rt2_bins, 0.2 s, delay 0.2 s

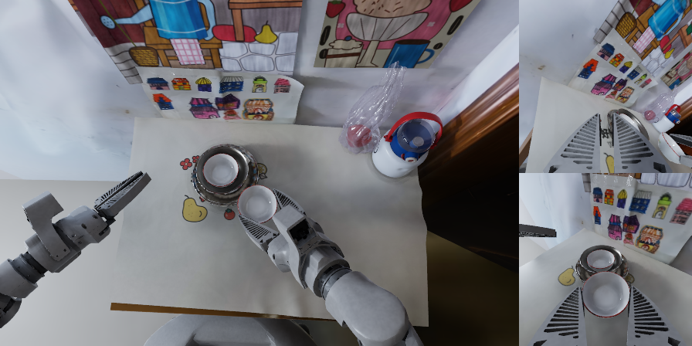R 558 -70 105, 58 49 -65, 63 -78 -2, 81. L 610 196 99, 77 -58 -27, -31 -71 63, 20. Base. Camera 413 -87 769, 31 3 -95, 5 -100 -2

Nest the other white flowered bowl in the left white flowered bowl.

0 151 152 130 129 128 134 170 128 128 128 128 128 128 210 128 128 128
